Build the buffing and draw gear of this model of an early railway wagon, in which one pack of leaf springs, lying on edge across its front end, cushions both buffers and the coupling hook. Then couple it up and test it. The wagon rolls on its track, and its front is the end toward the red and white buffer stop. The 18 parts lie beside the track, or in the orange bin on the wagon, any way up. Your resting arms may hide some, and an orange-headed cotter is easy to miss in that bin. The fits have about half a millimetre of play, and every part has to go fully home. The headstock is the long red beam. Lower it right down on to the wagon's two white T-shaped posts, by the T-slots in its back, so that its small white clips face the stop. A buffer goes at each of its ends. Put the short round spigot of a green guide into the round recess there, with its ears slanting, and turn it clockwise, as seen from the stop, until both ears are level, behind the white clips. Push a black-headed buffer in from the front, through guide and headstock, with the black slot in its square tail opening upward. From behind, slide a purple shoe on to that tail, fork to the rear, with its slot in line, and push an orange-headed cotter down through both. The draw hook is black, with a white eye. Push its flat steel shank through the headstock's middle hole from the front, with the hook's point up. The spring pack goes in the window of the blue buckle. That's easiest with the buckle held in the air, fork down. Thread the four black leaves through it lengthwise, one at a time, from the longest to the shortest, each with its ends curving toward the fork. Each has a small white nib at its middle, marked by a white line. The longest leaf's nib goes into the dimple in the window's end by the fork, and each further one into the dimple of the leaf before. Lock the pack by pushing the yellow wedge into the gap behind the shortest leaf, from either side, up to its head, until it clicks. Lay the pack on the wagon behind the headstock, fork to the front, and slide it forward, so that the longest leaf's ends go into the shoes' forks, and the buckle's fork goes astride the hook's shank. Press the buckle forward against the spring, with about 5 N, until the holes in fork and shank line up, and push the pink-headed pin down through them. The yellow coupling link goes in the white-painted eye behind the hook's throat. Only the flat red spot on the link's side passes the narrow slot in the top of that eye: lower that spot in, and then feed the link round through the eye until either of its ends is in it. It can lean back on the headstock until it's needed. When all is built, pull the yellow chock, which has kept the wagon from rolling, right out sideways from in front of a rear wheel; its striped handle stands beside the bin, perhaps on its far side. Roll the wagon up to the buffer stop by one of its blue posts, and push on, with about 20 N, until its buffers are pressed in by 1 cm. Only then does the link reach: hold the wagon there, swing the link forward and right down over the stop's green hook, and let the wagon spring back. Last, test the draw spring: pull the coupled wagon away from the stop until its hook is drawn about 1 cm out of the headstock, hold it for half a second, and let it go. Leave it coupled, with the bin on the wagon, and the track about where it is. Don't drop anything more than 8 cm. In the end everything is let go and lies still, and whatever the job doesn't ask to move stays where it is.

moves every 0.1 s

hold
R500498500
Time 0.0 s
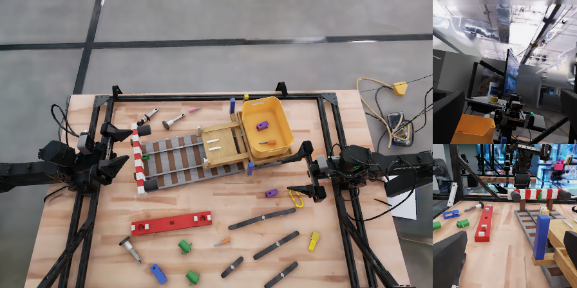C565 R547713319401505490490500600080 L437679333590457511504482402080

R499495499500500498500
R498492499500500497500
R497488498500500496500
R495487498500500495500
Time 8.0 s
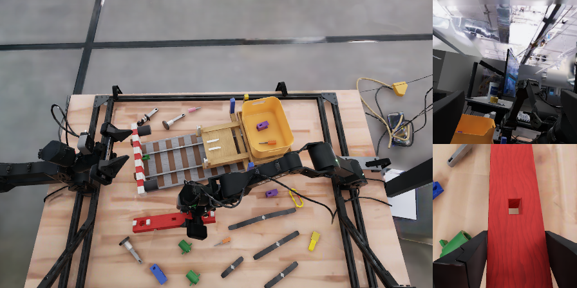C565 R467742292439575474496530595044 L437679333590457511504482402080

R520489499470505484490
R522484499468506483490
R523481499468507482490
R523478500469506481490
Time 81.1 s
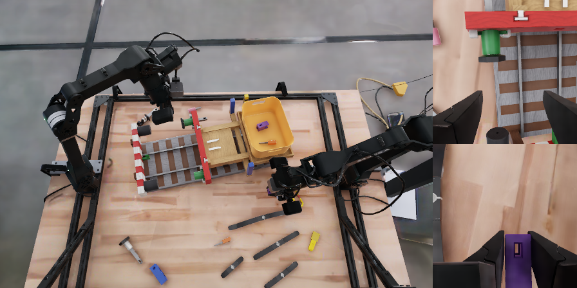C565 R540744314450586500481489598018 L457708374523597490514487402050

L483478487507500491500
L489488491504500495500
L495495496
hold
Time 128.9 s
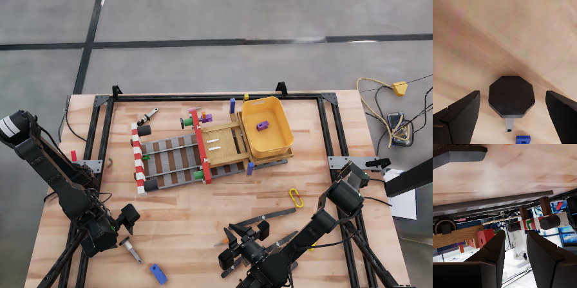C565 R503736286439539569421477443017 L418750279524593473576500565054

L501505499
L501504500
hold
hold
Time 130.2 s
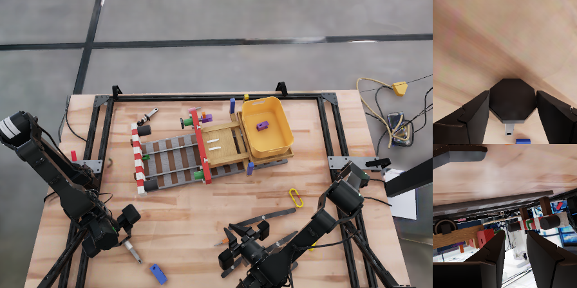C565 R503736286439539569421477443017 L419750279523593473576500565038

L500490499
L500486499
L500488499
L499488500
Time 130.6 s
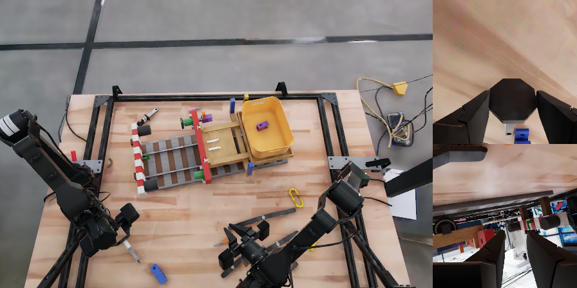C565 R503736286439539569421477443017 L419746279523593473576500565038

L500486500
L500484499
L500488499
L500494500
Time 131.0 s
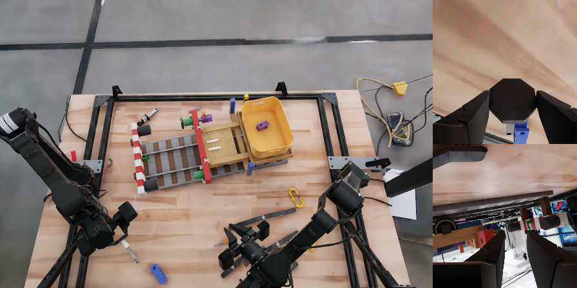C565 R503736286439539569421477443017 L418741279523593473576500565038

hold
hold
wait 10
L504499502500497500490
L514494508500491499490
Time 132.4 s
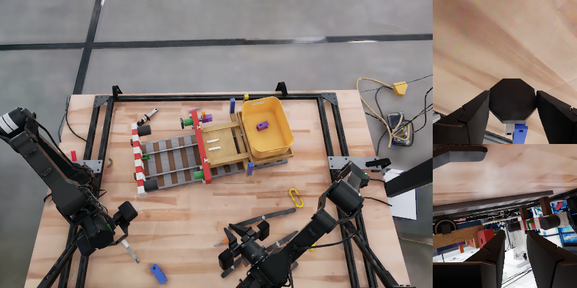C565 R503736286439539569421477443017 L420740279524593473574500567038

L528487516499482497490
L539481528498474496490
L544476538498468495490
L545473547498464495490
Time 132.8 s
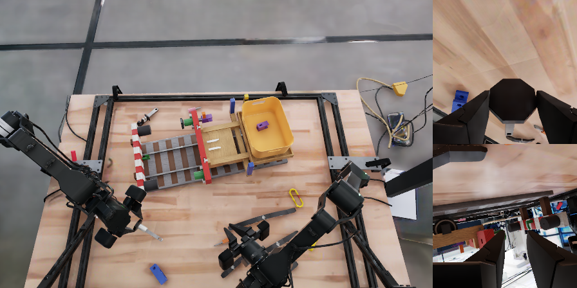C565 R503736286439539569421477443017 L435733291538591483545498589038

L541472555498462495490
L535472560498463494490
L527473560498466494490
L518476553499471495490
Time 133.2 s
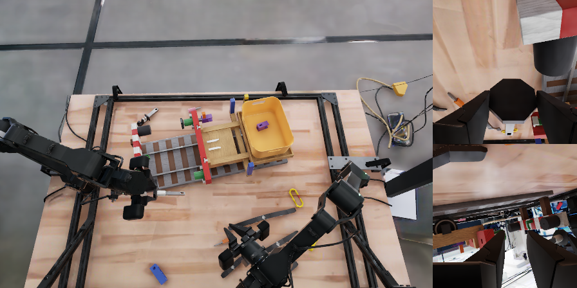C565 R503736286439539569421477443017 L448722313549587502497499600038

L510482542499477496490
L505489526499486498490
L502496511500494499490
L500499502
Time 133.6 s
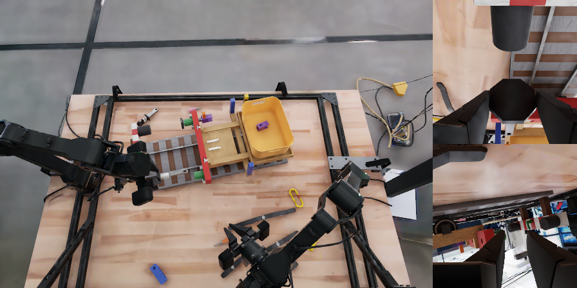C565 R503736286439539569421477443017 L450718322550586510480500598038

hold
hold
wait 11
L502509500
L503531500
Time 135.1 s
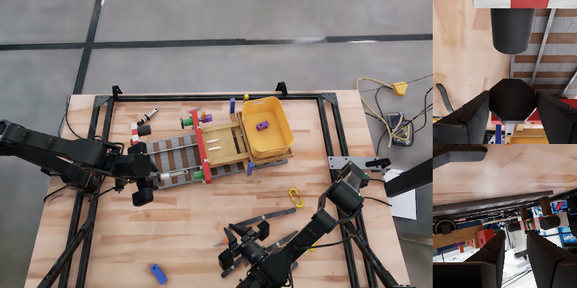C565 R503736286439539569421477443017 L450721322550586511480500598038

L501547500
L498541500
L498519500
L499505500
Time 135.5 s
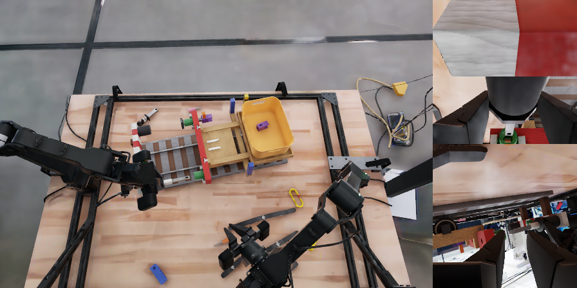C565 R503736286439539569421477443017 L450733322550586511480500598038

hold
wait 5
L505499501
L510499502
L513499502
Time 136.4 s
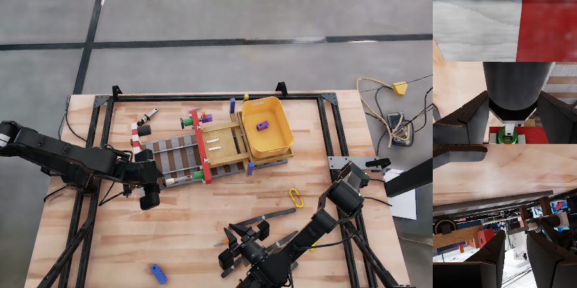C565 R503736286439539569421477443017 L452733322550586511479500598038

L512499502
L513499502
L513499502
L512499502
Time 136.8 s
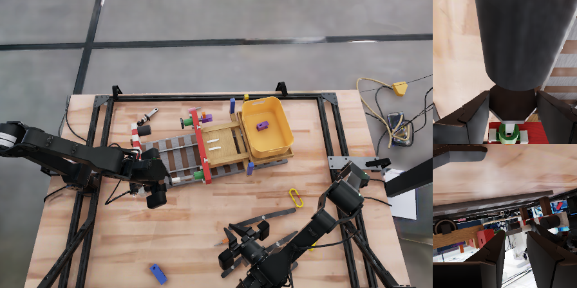C565 R503736286439539569421477443017 L457733323550586511479500598038

L511499503
L509499502
L508500501
L510500502
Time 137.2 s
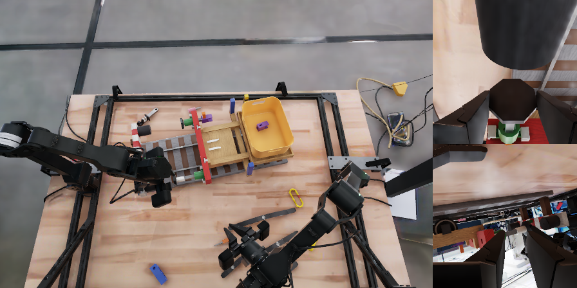C565 R503736286439539569421477443017 L461733324550586511479500598038

L513500502
L508499502
L507500501
L509500502
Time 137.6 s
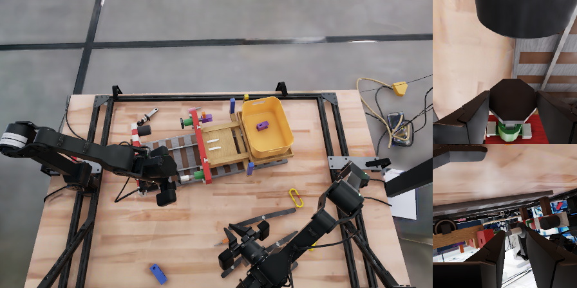C565 R503736286439539569421477443017 L464733325550586511479500598038

L510499502
L509500502
L508500501
L508499502
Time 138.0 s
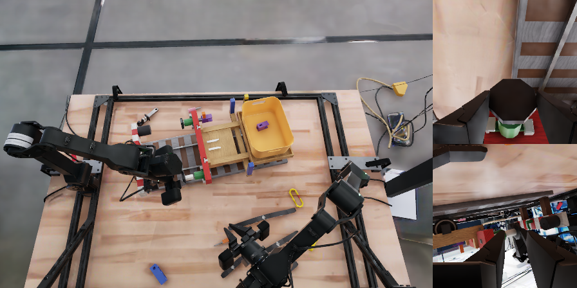C565 R503736286439539569421477443017 L468733325550586511479500598038

L507499501
L506500501
L505500501
L506500501
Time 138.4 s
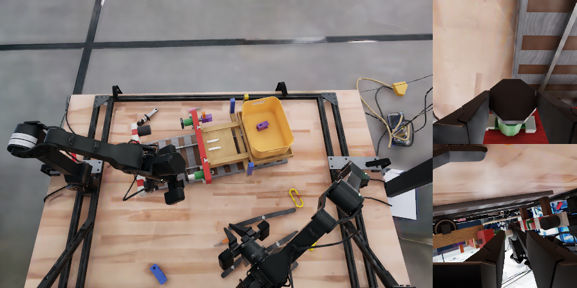C565 R503736286439539569421477443017 L470733326550586511479500598038

L505500502
L504500501
L505499501
L503499501
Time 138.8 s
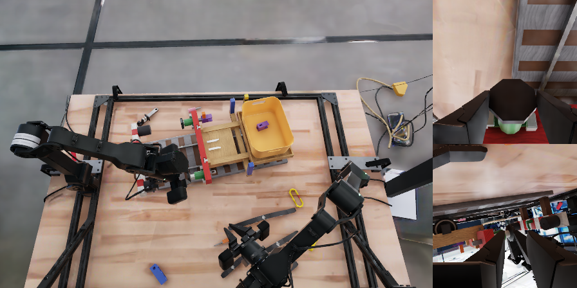C565 R503736286439539569421477443017 L472733326550586511479500598038

L503499501
L504500501
L505500501
L505500501
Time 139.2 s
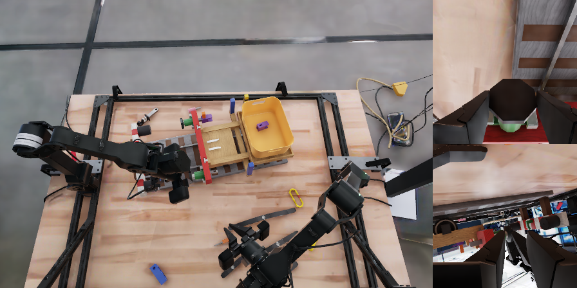C565 R503736286439539569421477443017 L474733326550586511479500598038

L505500501
L504500501
L504500500
L502500500
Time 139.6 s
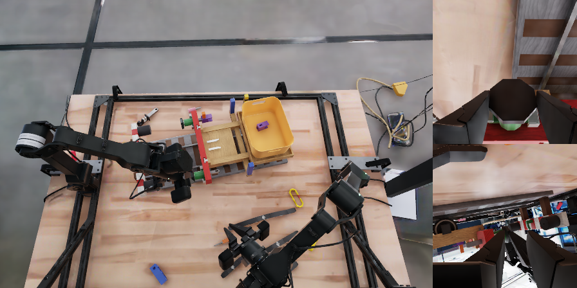C565 R503736286439539569421477443017 L475733327550586511479500598038

hold
hold
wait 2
R498498505498502500500
R495495522493507498500
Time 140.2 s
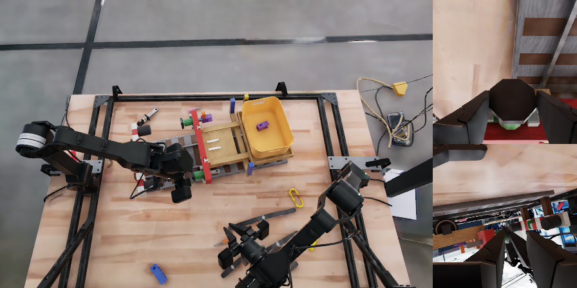C565 R502736288441541569420476445017 L475733327550586511480500598038

R493491542486514496500
R494486561480521496500
R499482573475526496500
R507478579472529498500
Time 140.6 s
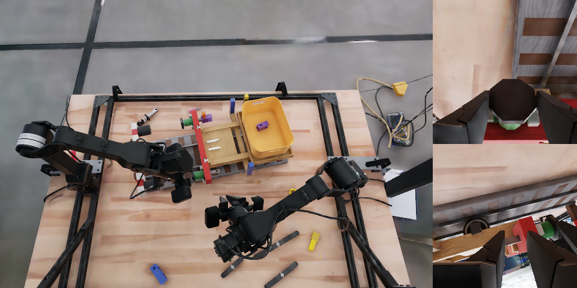C565 R501730313465564569407470480017 L475733327550586511480500598038

R516475579470531500500
R525473574470531502500
R531472565471530504500
R533473553474528505500
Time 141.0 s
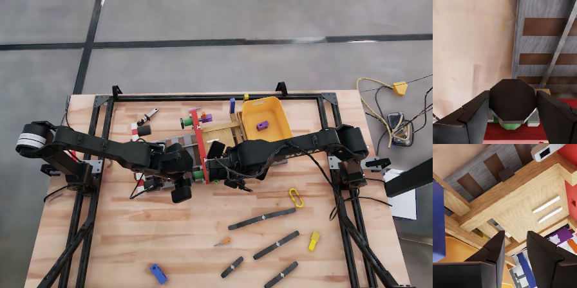C565 R512719341488587548411469534017 L475733327550586511480500598038

R531475540478524506500
R525480527483517505500
R515488515490510503500
R506495505496504501500
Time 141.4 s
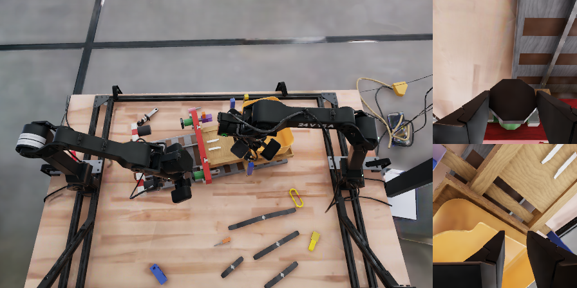C565 R520712351492594532423474558017 L475733327550586511480500598038

hold
hold
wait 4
R502502504498502501500
R509507513493507503500
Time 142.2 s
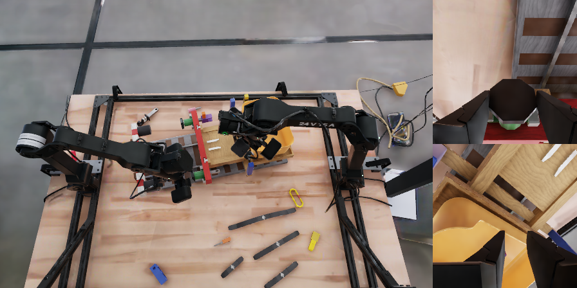C565 R521712352492595530425474560017 L475733327550586511480500598038

R518514525488514506500
R525518532484519509500
R530519535482522511500
R531519532482522513500
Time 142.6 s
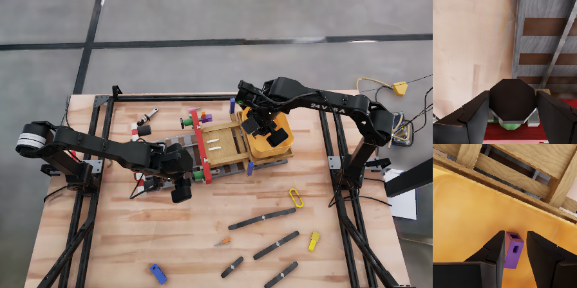C565 R532719364485598512447482583017 L475733327550586511480500598038

R529516527484521513500
R524512520488516512500
R515507511493510508500
R506503503497504503500
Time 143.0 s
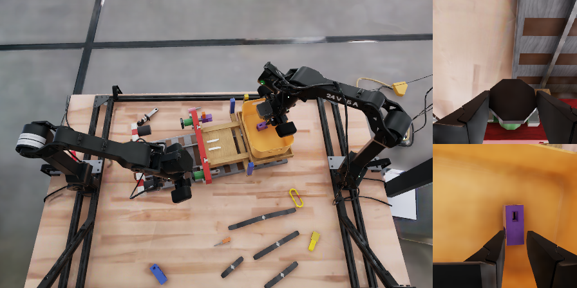C565 R540723371472596502467488594017 L475733327550586511480500598038

hold
hold
hold
hold
R497507500500500500517
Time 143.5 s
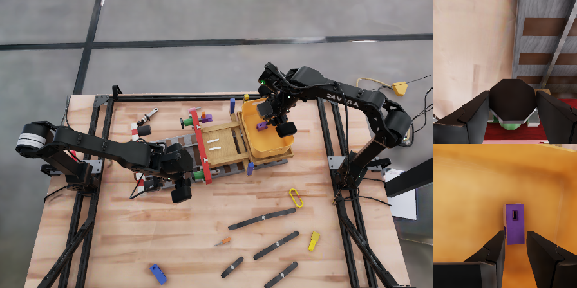C565 R540723371472596502468489594020 L475733327550586511480500598038

R495513500500500500517
R493520501500500500511
R493523501
R494518501
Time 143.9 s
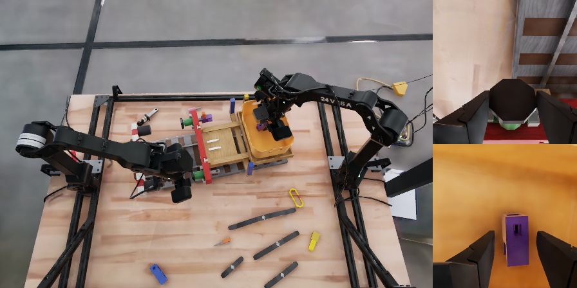C565 R537730371472596502468488594033 L475733327550586511480500598038

R497511500
R498504500
hold
hold
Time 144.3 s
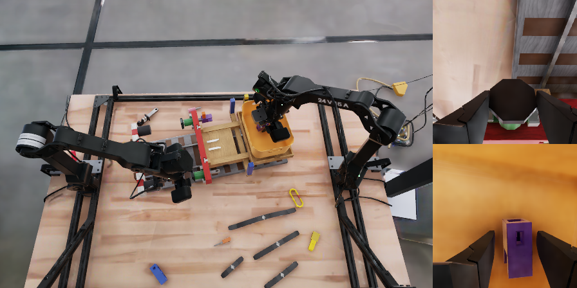C565 R536732371472596502468489594033 L475733327550586511480500598038

hold
R500500500500500500466
R500500500500500500466
R500500500500500500478
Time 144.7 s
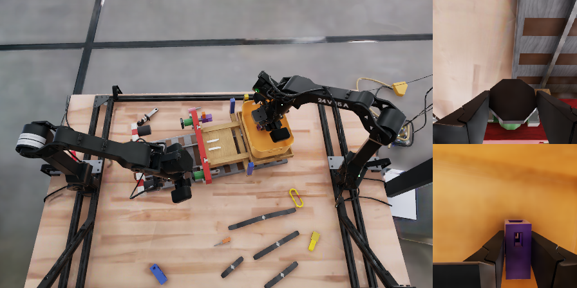C565 R536732371472596502468488594017 L475733327550586511480500598038

R500500500500500500483
R501501500500500500483
R500500500500500500483
R500496500
R500492500
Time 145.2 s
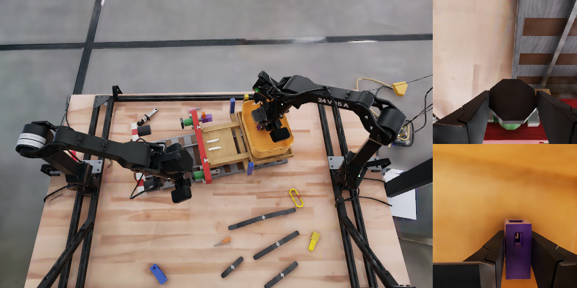C565 R536731371472596502468489594017 L475733327550586511480500598038

R500482500
R500473500
R500468500
R501467499
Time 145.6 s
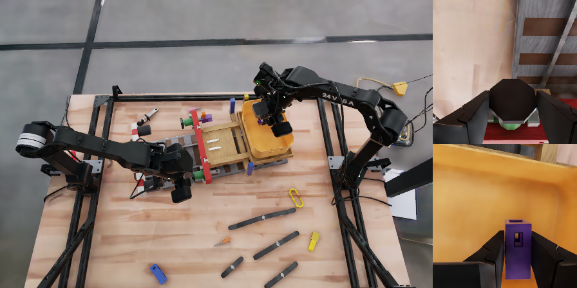C565 R536721371472596502468488594017 L475733327550586511480500598038

R501467499
R501467500
R500480500
R500493499
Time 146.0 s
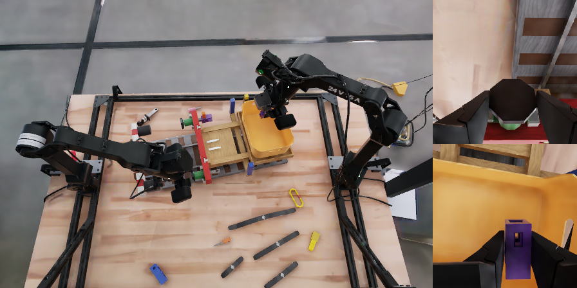C565 R536711371472596502468488594017 L475733327550586511480500598038

hold
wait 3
R490497493498501500490
R471490477496503500490
R456485462494505499490
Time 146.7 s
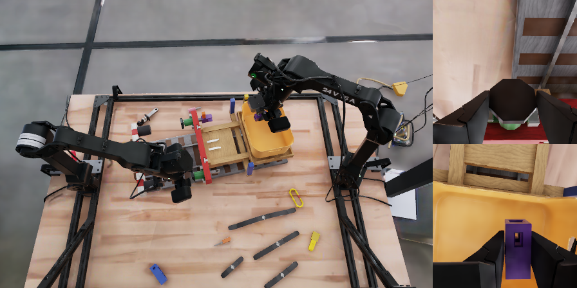C565 R529709365472596500470492595017 L475733327550586511480500598038

R463487464495504499490
R483494482498502499490
R497499497
hold
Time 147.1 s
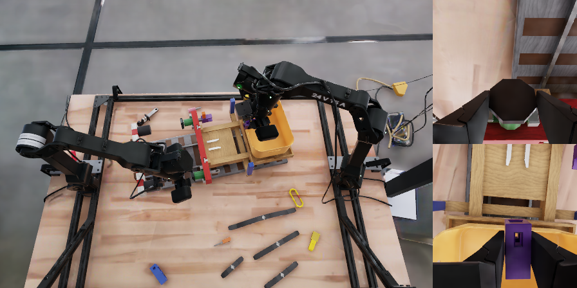C565 R522706359473596498473495596017 L475733327550586511480500598038

hold
hold
hold
R494505495499501501490
R480521482498502500490
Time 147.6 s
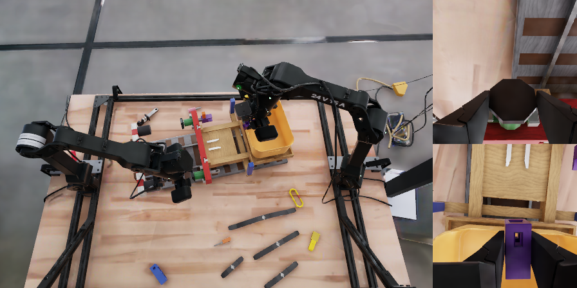C565 R520708357473596498473495596017 L475733327550586511480500598038

R466541464497503500490
R460555449496504500490
R465557443496505500490
R475550447496505500490
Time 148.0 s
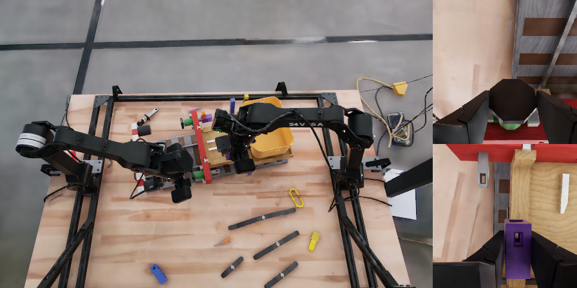C565 R506728337473596494479500598017 L475733327550586511480500598038

R486533464497503500490
R495514485
R500503497
hold
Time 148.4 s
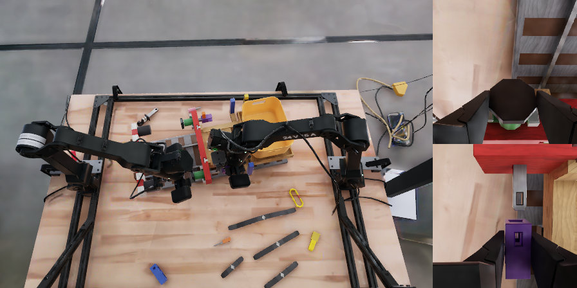C565 R504734331473596493481501598017 L475733327550586511480500598038

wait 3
R496500500
R492500500
R491500499
R493500499
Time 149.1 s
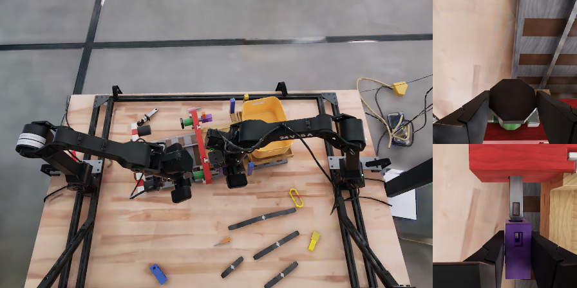C565 R502734331473596494481501598017 L475733327550586511480500598038

R493499498
R492499498
R493498499
R494498500
